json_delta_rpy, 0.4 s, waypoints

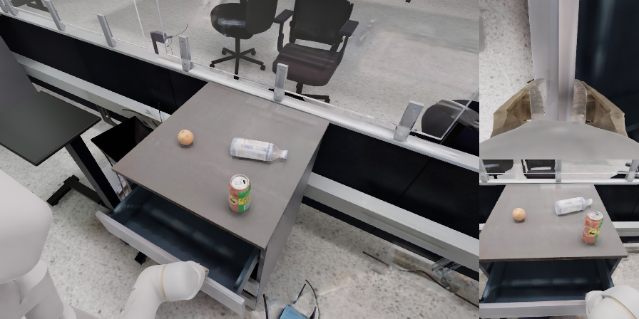R 304 -142 -143, 38 2 -93, 93 2 38, 27. Camera 127 -383 735, 57 33 -75, 50 -87 0

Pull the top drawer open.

{"arm": {"position": {"x": -41.6, "y": -1.7, "z": 1.4}, "rotation": {"roll": -0.2, "pitch": 2.6, "yaw": 0.0}, "grip": 0.10}}
